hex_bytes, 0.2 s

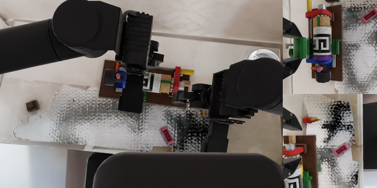R 121 738 136, -18 98 13, -97 -19 14, 60. L 0 699 232, 2 98 18, -99 0 14, 44. Camera 855, 0 98 21, 100 0 0

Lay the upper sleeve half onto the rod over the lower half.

8008008008008008007117F57FA83B8077FD800FFF
